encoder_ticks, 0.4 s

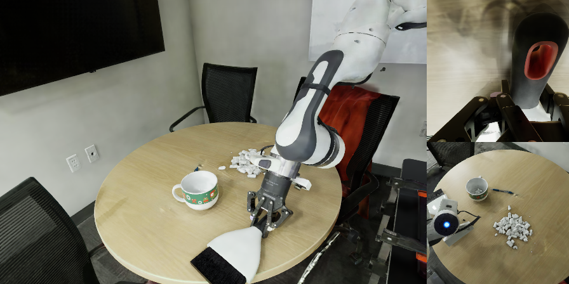R joints -43 60 41 -132 9 180 -108, 492 138 17, 11 56 -82, -98 19 0, 38. Camera 267 577 581, 55 -69 -48, -81 -57 -11
1557,2727,2514,545,2150,4094,825,38

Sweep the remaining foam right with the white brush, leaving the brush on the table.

1654,2564,2475,502,2178,4054,923,0
